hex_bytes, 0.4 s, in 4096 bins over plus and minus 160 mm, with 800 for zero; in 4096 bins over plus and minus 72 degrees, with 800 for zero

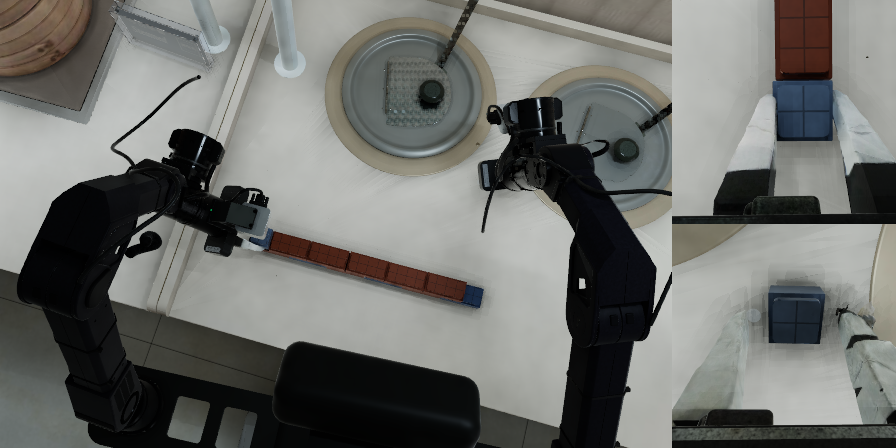R 275 939 302, -4 96 28, 99 0 13, 49. L -122 927 192, 62 76 -16, -26 1 -96, 31. Camera 967, 0 97 22, 100 0 0

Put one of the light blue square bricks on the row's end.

80F7F783480080080085C8067FA80880980180BCFE
